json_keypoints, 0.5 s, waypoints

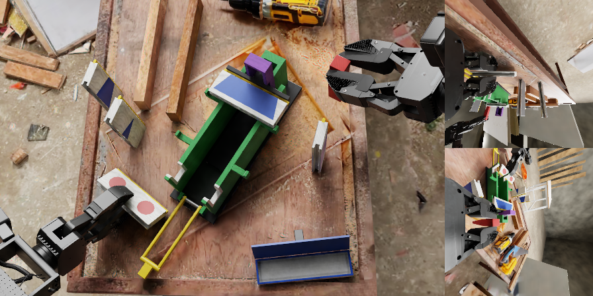R 469 -218 163, 70 57 -42, 63 -77 0, 22. L 423 189 31, 46 -70 -55, 29 -46 84, 15. Camera 141 -52 849, 36 5 -93, -29 -94 -17
{"right": {"points": [385.0, -287.0, 214.3, 455.9, -202.0, 163.4, 482.4, -234.4, 163.5]}, "left": {"points": [367.9, 273.1, 96.1, 428.4, 181.1, 45.2, 418.1, 197.2, 16.0]}}

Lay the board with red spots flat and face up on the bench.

{"right": {"points": [385.2, -286.1, 213.5, 461.2, -207.5, 162.5, 477.5, -227.3, 162.6]}, "left": {"points": [369.5, 272.8, 93.5, 431.8, 177.7, 48.4, 418.5, 199.5, 8.8]}}
